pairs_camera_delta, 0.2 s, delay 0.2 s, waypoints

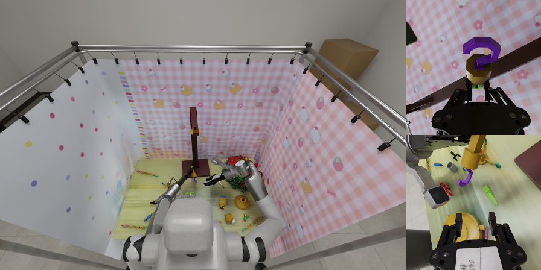R 30 305 1051, -82 41 40, 28 -32 91, 41. L -75 227 1062, 61 -64 47, -41 25 88, 16. Camera 1173, 1 -69 -72

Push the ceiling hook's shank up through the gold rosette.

R: position x=+0 y=-28 z=-9 rotation rx=-8.5 ry=+0.9 rz=+15.2 grip=+1 | L: position x=+1 y=+0 z=+1 rotation rx=-0.5 ry=+0.0 rz=+0.7 grip=-16
